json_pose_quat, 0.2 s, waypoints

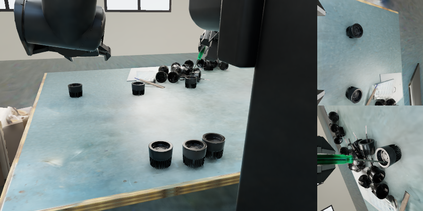R 708 -286 191, 82 -3 -57, 26 91 32, 17. L 557 225 193, 79 -13 -60, -16 -99 0, 107. Camera -419 270 371, 90 -28 -34, -29 -96 1
{"right": {"position": [0.708, -0.286, 0.191], "rotation": [0.454, 0.191, 0.866, 0.082], "gripper": 0.017}, "left": {"position": [0.557, 0.225, 0.193], "rotation": [0.038, 0.893, -0.072, 0.443], "gripper": 0.107}}

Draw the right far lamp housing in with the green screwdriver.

{"right": {"position": [0.702, -0.281, 0.191], "rotation": [0.447, 0.188, 0.871, 0.081], "gripper": 0.000}}
